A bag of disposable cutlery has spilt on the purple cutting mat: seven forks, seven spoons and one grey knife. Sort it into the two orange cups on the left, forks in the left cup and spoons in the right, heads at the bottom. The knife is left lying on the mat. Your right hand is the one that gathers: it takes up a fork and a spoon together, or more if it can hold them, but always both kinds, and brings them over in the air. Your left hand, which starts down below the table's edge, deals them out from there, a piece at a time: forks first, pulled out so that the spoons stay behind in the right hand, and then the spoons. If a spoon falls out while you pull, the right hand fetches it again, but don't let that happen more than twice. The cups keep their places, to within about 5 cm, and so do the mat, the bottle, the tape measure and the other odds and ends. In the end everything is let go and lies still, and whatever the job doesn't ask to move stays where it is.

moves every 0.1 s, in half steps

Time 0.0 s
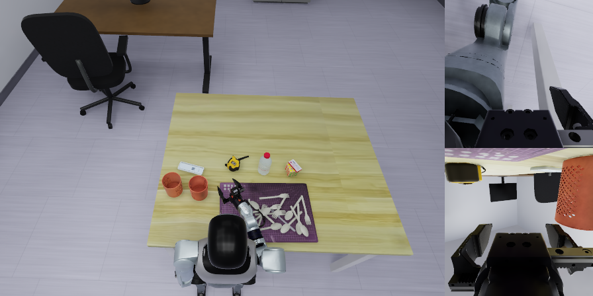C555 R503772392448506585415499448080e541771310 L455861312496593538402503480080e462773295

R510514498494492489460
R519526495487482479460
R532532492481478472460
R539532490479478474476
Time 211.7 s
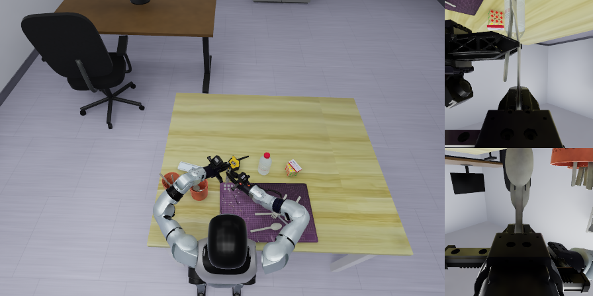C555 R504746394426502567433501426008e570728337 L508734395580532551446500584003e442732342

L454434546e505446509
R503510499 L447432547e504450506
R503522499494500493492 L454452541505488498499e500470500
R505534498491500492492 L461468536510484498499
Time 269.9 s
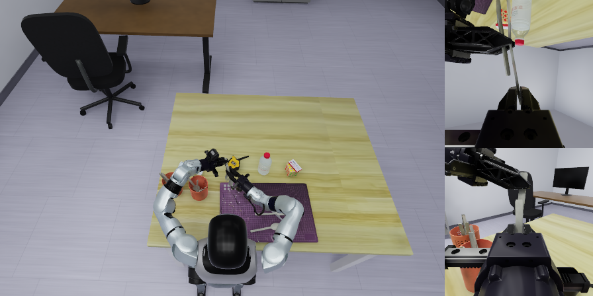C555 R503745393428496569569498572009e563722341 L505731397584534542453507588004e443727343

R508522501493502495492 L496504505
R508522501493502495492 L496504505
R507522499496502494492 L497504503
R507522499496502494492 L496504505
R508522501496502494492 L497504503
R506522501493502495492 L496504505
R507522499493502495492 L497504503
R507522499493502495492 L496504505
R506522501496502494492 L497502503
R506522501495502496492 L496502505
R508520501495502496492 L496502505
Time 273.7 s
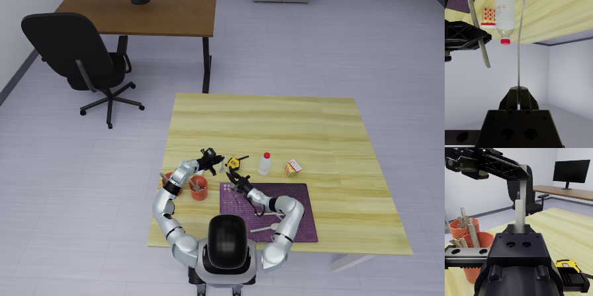C555 R503749392428500569569499572009e563722341 L501732402580531551446501584002e442729342

L491498507
L493500506
L494498504
L494498504
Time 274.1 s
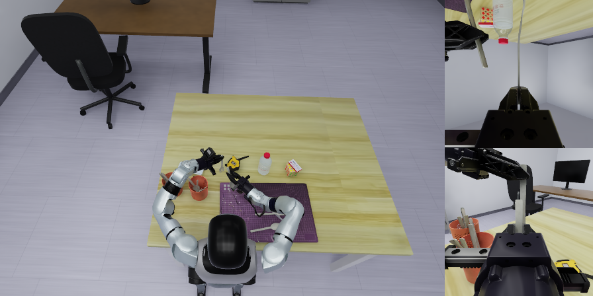C555 R503749392428500569569499572009e563722341 L500732402580531552445501584002e442729342

L495500502
L497500503
hold
hold
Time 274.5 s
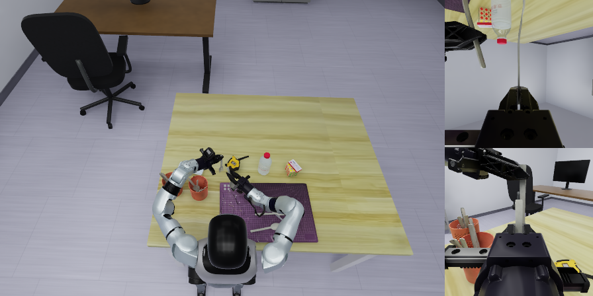C555 R503749392428500569569499572009e563722341 L500732403579531552445500583002e442729342

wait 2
L490496502499496497500e497500497
L466490509497486492500e487504490
L430482516495470487500e473508477
L396478514493456482500e460510466
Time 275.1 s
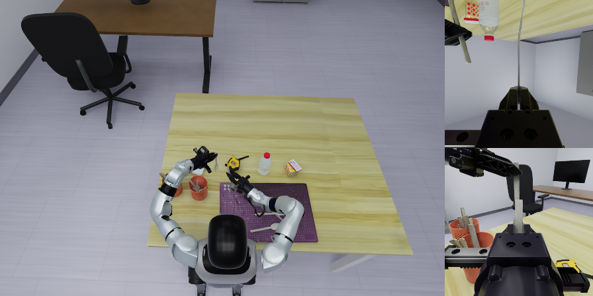C555 R503749392428500570569499572009e563722341 L491730405573529563434504575002e439730339

L369472507493446482500e452510454
L353468492492442483500e451506447
L350466475494440489500e453500441
L354466460494442498500e457494438
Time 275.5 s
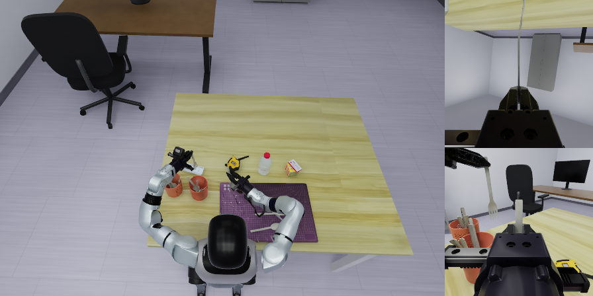C555 R503749392428500570569499572009e563722341 L462726405545528585411511544002e430731329

L369466446498446506500e463488439
L391468440499454513500e470484442
L415472440498464514500e478484449
L443474450498474514500e485484463
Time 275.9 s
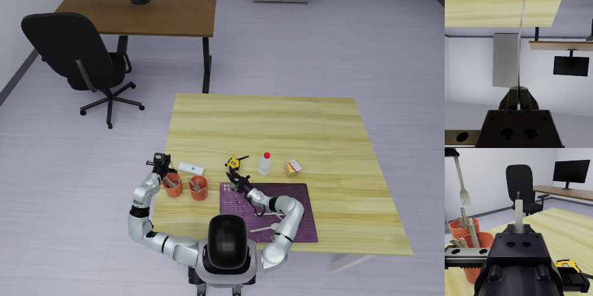C555 R503749392428500570569499572009e563722341 L442720396517530594401504516002e425728320

L467486464498484510500e492490477
L488498482498494506500e497496488
L497506492
L499506497
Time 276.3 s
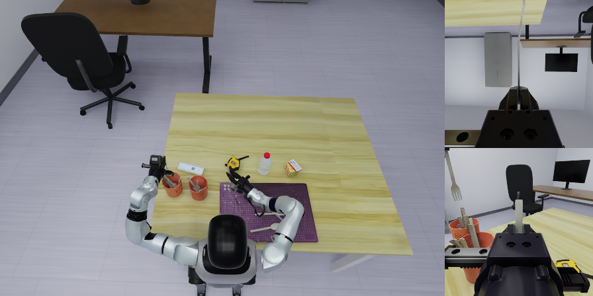C555 R503749392428500570569499572009e563722341 L439718393511529595401501511002e424727318

L499510497
L501510498
L500510500
L500508500
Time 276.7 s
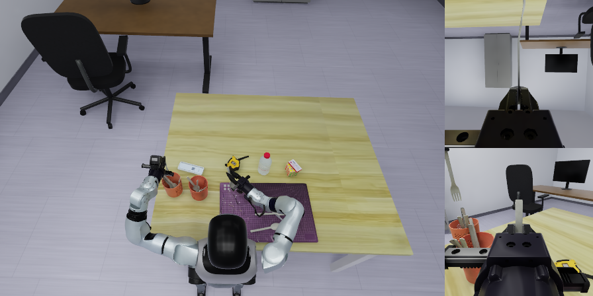C555 R503749392428500570569499572009e563722341 L439718392511530595401500511002e424727317

L500506500
hold
hold
hold
